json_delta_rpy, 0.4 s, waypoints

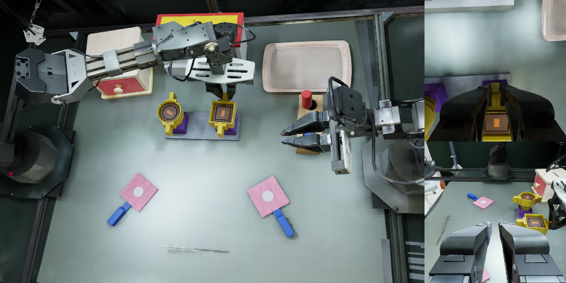R -5 -196 226, -2 95 -31, 100 2 -1, 7. L 156 -53 85, 0 -1 -100, -9 -100 1, 12. Camera -241 -192 854, 33 20 -92, 7 -98 -18

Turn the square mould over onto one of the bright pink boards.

{"right": {"position": {"x": 0.2, "y": 50.6, "z": -7.0}, "rotation": {"roll": 14.1, "pitch": 0.6, "yaw": -0.5}, "grip": 0.71}, "left": {"position": {"x": 0.0, "y": -3.4, "z": 9.7}, "rotation": {"roll": 0.3, "pitch": 0.0, "yaw": 0.1}, "grip": 0.00}}
